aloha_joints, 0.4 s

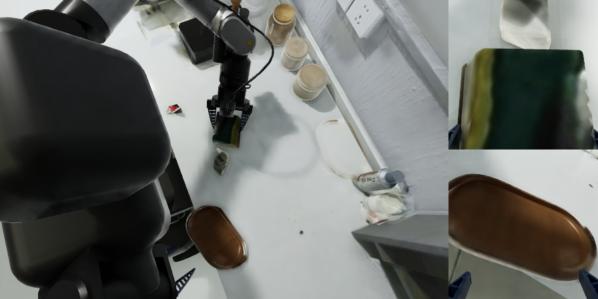R joints 57 -59 56 -108 131 70 24, 16 -235 49, 90 16 -39, 34 -84 42, 79. L joints -74 58 -96 -83 -36 -56 22, 289 100 20, -36 -61 -70, -87 50 1, 84. Camera 174 -158 825, 9 23 -97, 93 -37 0
[-1.285, 1.006, -1.671, -1.440, -0.628, -0.971, 0.379, 0.84, 1.002, -1.027, 0.978, -1.885, 2.291, 1.214, 0.417, 0.78]

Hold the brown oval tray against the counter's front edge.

[-1.285, 1.006, -1.671, -1.440, -0.628, -0.971, 0.379, 0.43, 0.917, -0.956, 0.945, -1.692, 2.427, 1.288, 0.309, 0.78]
